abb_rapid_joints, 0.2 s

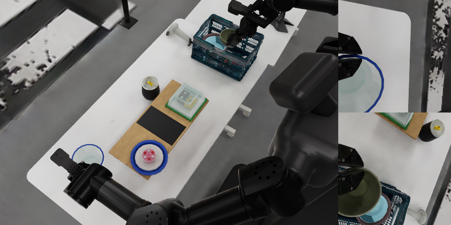R joints 13 -81 -16 -115 -76 65 5, 415 -426 261, 41 15 -90, 40 -92 3, 6. L joints -54 40 -45 -50 58 47 -7, 646 388 127, 57 -14 -81, -8 -99 12, 8. Camera 91 552 1332, 28 -42 -86, -83 -55 0
T_ROB_R: MoveAbsJ [13.1,-81.3,-16.1,-114.8,-76.3,65.3,4.7], vmax, fine, tool0;
T_ROB_R: g_MoveTo 6.0;
T_ROB_L: MoveAbsJ [-53.6,39.6,-45.1,-50.0,58.2,47.0,-6.8], vmax, fine, tool0;
T_ROB_L: g_MoveTo 7.6;

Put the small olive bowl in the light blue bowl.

T_ROB_R: MoveAbsJ [21.4,-95.5,-9.0,-103.9,-79.2,44.5,12.0], vmax, fine, tool0;
T_ROB_R: g_MoveTo 0.0;
T_ROB_L: g_MoveTo 0.0;
